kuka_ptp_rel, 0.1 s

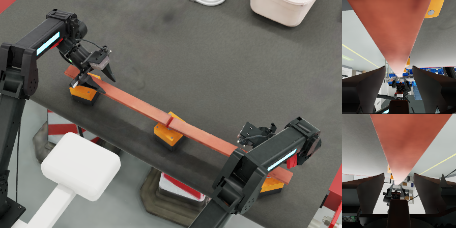R joints -15 148 129 -87 -53 -119, 465 -224 104, 2 81 -58, -100 -4 -8, 48. L joints 13 143 125 -82 48 111, 465 215 106, 2 -77 -64, 100 -2 5, 48. Camera -297 -466 1350, 50 30 -81, 52 -86 0

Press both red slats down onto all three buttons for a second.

R: PTP_REL {A1 0.54, A2 -0.71, A3 -1.34, A4 1.51, A5 -0.06, A6 1.11}
R: GRIP(8.9)
L: PTP_REL {A1 -0.76, A2 -0.44, A3 -1.09, A4 1.54, A5 0.13, A6 -1.09}
L: GRIP(7.8)
